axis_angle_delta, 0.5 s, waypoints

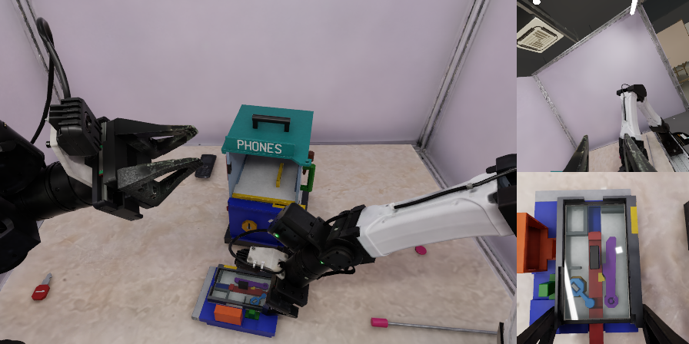R 185 -18 40, 11 48 -87, 97 -23 -1, 83. L 108 87 459, 3 -95 33, -89 -17 -43, 34. Camera -174 19 664, 76 -2 -65, -2 -100 0

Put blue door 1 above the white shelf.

right position: 0.0 0.1 2.3; rotation: 0.97 -0.25 0.08 0.4; gripper: 4.2
left gripper: 3.4
